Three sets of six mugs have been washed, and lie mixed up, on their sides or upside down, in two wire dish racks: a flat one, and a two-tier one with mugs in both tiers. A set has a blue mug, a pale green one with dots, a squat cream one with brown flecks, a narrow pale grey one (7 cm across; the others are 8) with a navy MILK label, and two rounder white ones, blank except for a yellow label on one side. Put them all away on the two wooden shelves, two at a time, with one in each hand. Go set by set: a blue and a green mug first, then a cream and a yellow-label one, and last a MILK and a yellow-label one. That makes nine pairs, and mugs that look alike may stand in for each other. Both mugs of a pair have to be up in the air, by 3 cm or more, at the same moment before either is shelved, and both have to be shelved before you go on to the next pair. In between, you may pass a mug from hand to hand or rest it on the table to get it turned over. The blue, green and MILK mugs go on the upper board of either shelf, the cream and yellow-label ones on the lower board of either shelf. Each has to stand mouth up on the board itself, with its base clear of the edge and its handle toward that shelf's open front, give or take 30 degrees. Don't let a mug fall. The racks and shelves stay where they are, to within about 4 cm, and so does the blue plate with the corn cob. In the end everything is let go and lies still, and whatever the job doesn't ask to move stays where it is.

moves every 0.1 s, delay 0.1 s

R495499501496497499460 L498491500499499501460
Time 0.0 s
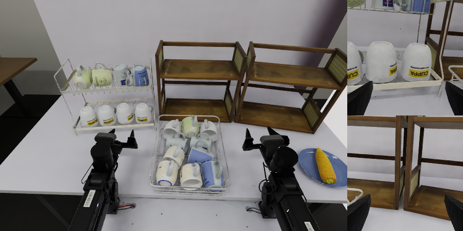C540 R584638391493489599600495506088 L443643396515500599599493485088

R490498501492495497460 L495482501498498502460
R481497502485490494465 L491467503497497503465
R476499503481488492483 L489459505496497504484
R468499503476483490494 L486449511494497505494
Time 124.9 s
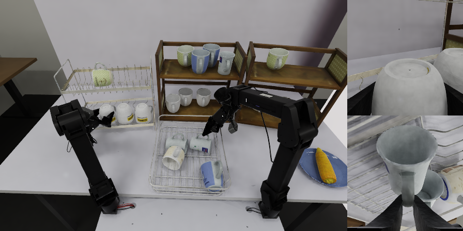C540 R530653398445583492466469411013 L413650439546498589589501454075

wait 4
R500489499 L498491499
R500478499 L496481498
R502462503508496502490 L495471499
R501450507514492505490 L496464502503501502490
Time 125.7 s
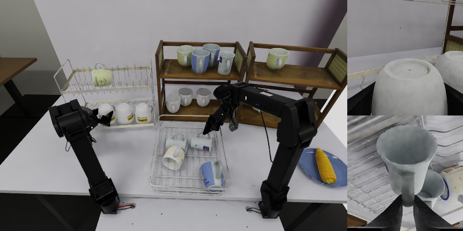C540 R530650399449586493465472411013 L412647439545500589589498455075

R509443512525486503490 L496469498502501501490
R516442516532482501490 L495475492500501498490
R525446517536480496490 L493488480494501490490
R530449517538479492490 L491497470490501484490
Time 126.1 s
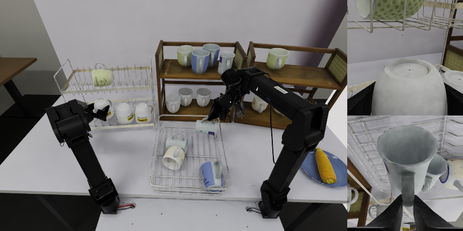C540 R534633403449586508478496402013 L410639438544500590590496456075

R535452516538480487490 L495496462487502476490
R537452516538480484490 L499488460486503471490
R540454514536481479490 L514476465487507469490
R542454513535481476490 L526472472486511468490
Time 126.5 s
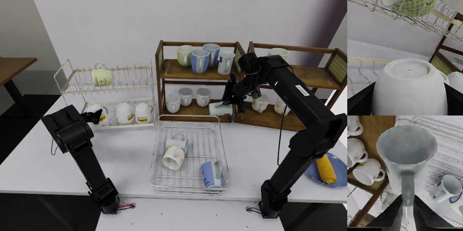C540 R550615410461584539509545411013 L406637423544503590582457461075

R545455511533482472490 L540474482483515467490
R547454510531483469490 L548479488481517466490
R550454508528485465490 L552486494478517467490
R551454506526486462490 L552488497476517469490
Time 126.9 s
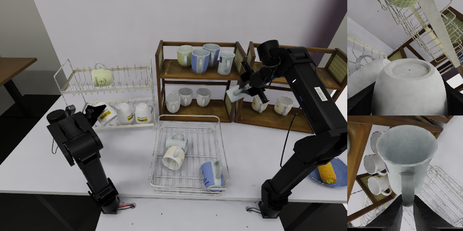C540 R567602412480577560546562436013 L421630417560501580548419466075

R550456505522487460490 L551491499474516471490
R549456507519488458490 L551493499472515472490
R544461517515488458490 L552494498471514475490
R540465526513487458490 L552495497470513476490
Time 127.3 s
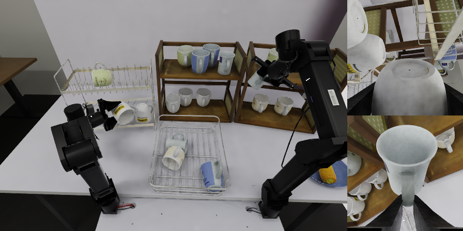C540 R585590414506568573581540457013 L441629417576502565507400495075

R527471531510487465490 L552497494468513478490
R517476532508488471490 L553497492467513479490
R507478519508492483490 L554498488465512481490
R504479508508497492490 L554497485464512483490
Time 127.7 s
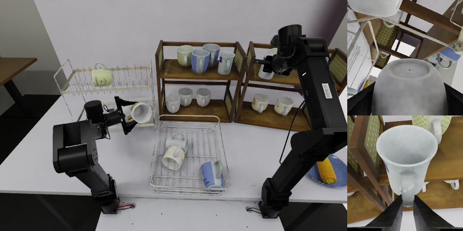C540 R594587424520561577596504473013 L462630414587506549483410540075

R502480502508499498490 L552499481464511486490
R501481502508500500490 L550499479465511488490
R501483502508500500490 L538497481473508491490
R501483502508500500490 L528495484480506494490
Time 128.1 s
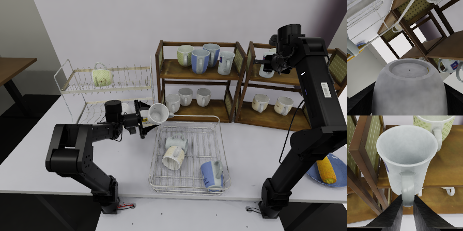C540 R595586424521559578597500474013 L482633406594511532480444580075

R501486502506500500490 L514493492490503496490
R501493502503500500490 L506493497498502498490
R500497501 L501491500503501499490
L501491499504501499490
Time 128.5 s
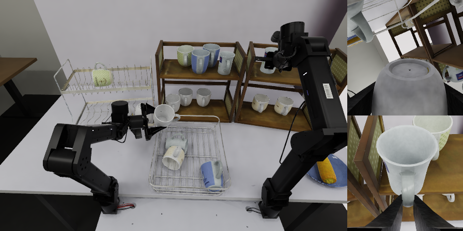C540 R595582425521555581597501474013 L487634403595513527480459589075

L501491499505501499490
L501490500505501499490
L501492499504501499490
L501495499
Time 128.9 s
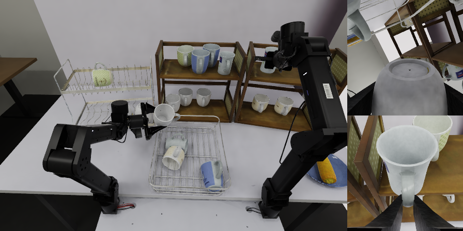C540 R595582425521554581597501474013 L487633404595512527480457588075

L501496499
L501498499
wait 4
R504508512
R508517524
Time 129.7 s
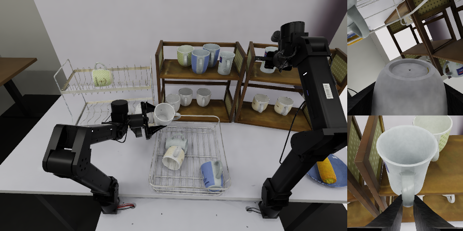C540 R595582425521554582597502475013 L488632403596511527480456588075

R508520529
R506518527
R504512521
R504511518
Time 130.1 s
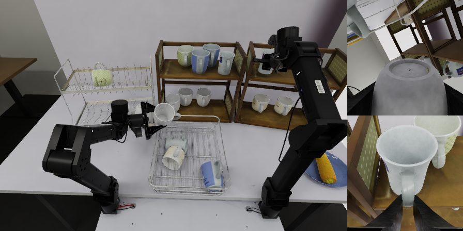C540 R598588435521554581597502474013 L488632403596511527480456588075

R503512512
R502512508
R501511504
R500509502
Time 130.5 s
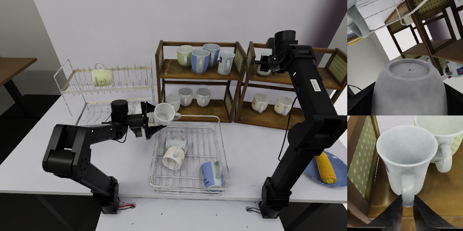C540 R599592439521554581597501474013 L488632403596511527480456588075

R500505500
R500503500
R500503500499501500522
R500503500499501500522
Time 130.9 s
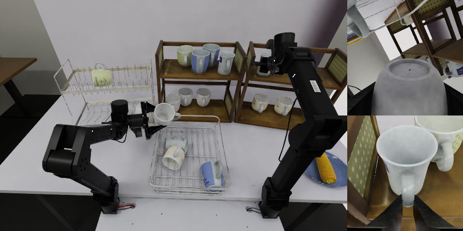C540 R599593439521554582597502474013 L488632403596511527480456588075

R500505499498500500516
R500512498495500500500
R500512498495500501500
R500509499496500501500
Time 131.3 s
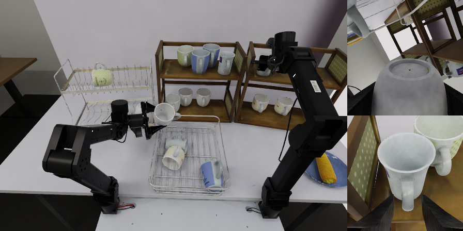C540 R599592439522552583597502474033 L488632403596511527480456588075

R500505499
R500502499
R500500500
hold
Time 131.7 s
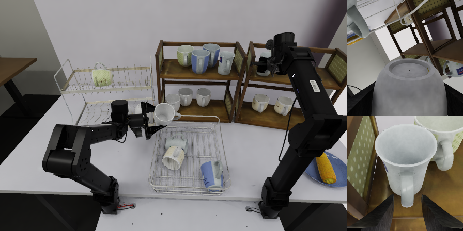C540 R599594439521554581597501474033 L488632403596511527480456588075

hold
R497492488
R495484477
R492478469501499499505
R492477467500498499505
R479488474499491497500
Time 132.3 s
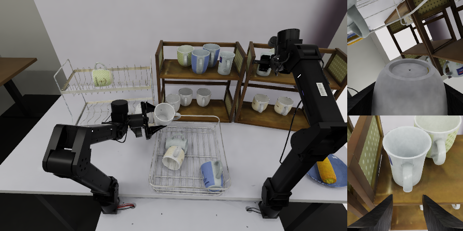C540 R597587431520553582597502475037 L488632403596511527480456588075

R467497482498484496500
R451508492498473494500
R442514498499466492500
R433519500502460491500
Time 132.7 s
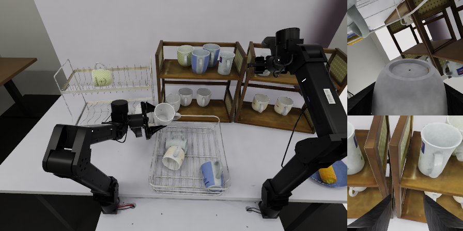C540 R583586424502554584600497499038 L488632403596511527480456588075

R430520500504458491500
R429523496506456491500
R430525492508456492500
R432527485509456493500
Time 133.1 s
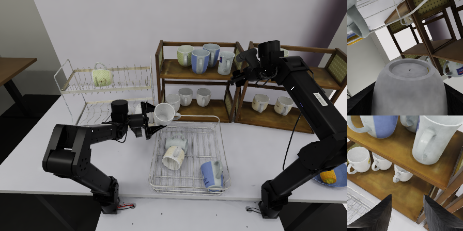C540 R557597423464554576585486550038 L488632403596511527480456588075

R433528480510457494500
R437529474512457496500
R440531469512458498500
R446532463513459500500
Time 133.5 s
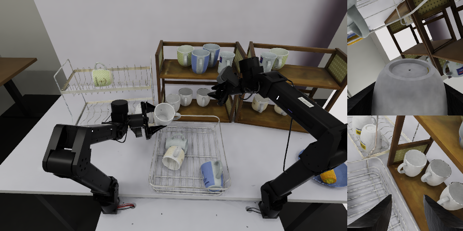C540 R533610415431551551545475586038 L488632403596511527480456588075

R451531459513460502500
R464524464511468503500
R475516470509475503500
R487507484506486502500
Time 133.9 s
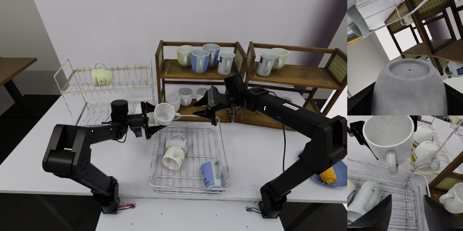C540 R517622402414546522505464593038 L488632403596511527480456588075

R494502493503494502500
R498499497
R499499497
R499499497
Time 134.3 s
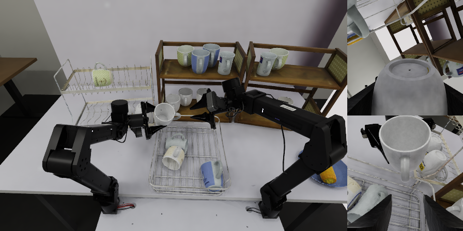C540 R515624400412544517498460592038 L488632403596511527480456588075

R499500498
R499501498
hold
hold
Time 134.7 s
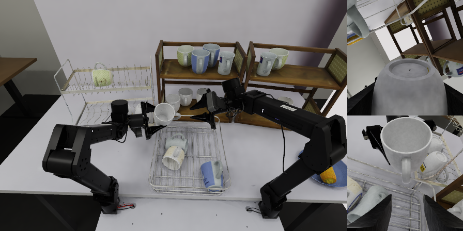C540 R514624399411543516498461592038 L488632403596511527480456588075

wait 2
R491501500500500499500
R482504500501501498500
R477508504501502498500
R477509508501503499500
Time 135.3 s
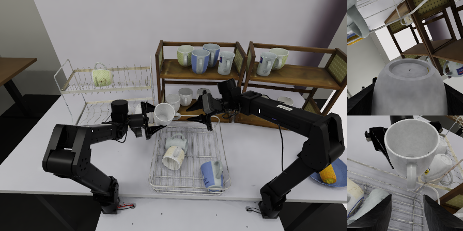C540 R510625398412545515495460592038 L488632403596511527480456588075

R481508509500503500500
R485505508
R489502507
R491501505
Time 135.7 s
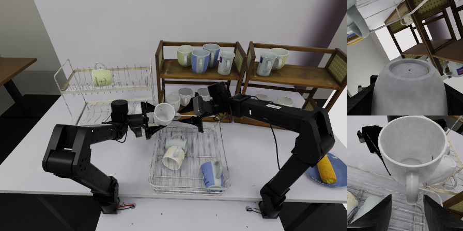C540 R503629400412545516496461592038 L488632403596511527480456588075

R495500505
R498499504
R500498504501502500462
R500498503501502500462
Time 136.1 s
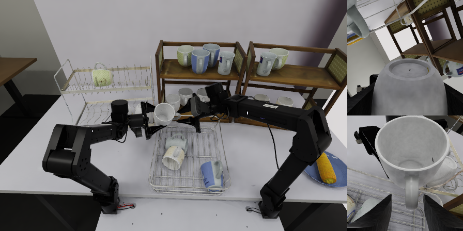C540 R501630400412545516497461592031 L488632403596511527480456588075

R500498503500501500478
R500499501500501500488
R500499501500501500488
R500500501500501500488
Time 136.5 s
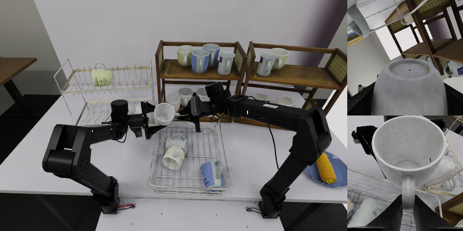C540 R501629401412545517497460592013 L488632403596511526481456588075

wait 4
L499500501500500500514
L499500501500500500513
L500501500500500500511
R498494498 L500505499
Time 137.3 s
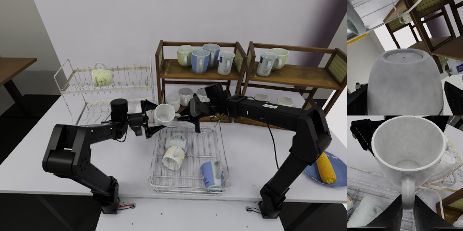C540 R501631402414547519499461592013 L488630404596510527480454587086

R498493498501497502490 L500505499
R498493498501497502490 L500504499
R498494499 L500503499
R499496500 L500502500
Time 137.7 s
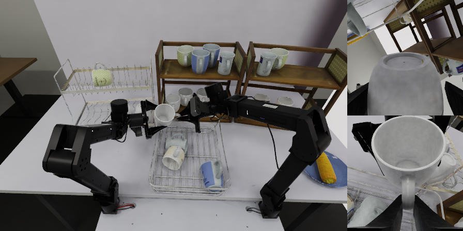C540 R501630401413546517498461592013 L488631403596510527481455587087

R499498500
L491500497
L483499495
L476499491500501501500
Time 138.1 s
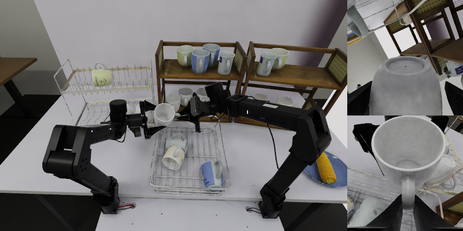C540 R501630401413546517497461592013 L485631403596510527480456587087

L473500489
R510506513494512498490 L475496491503501501487
R520512525488523496490 L479492493506501501487
R532517536484534495490 L483481505520497507493
